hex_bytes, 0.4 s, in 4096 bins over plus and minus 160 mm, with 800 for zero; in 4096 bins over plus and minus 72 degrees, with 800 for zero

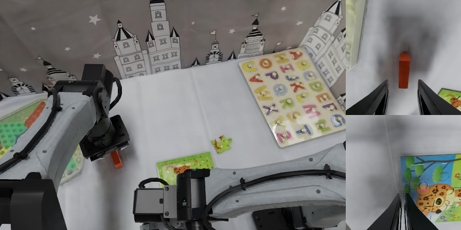R 37 653 67, 1 100 0, -19 0 98, 8. L -151 624 215, 0 100 -2, 90 1 44, 41. Camera 684, 0 90 44, 100 0 0

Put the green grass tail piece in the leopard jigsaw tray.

6DE9506EB7FC8307B4A8780080080080080080097A
